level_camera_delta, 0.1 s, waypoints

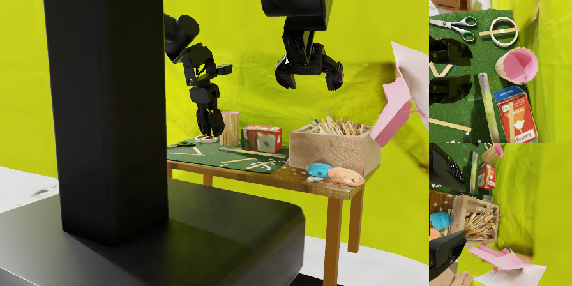R 251 92 1064, 32 58 74, 91 1 -41, 82. L -8 252 1323, 18 97 19, 74 0 -67, 19. Camera 310, 0 21 98, 100 0 0

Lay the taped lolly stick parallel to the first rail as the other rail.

L468501554503485499501
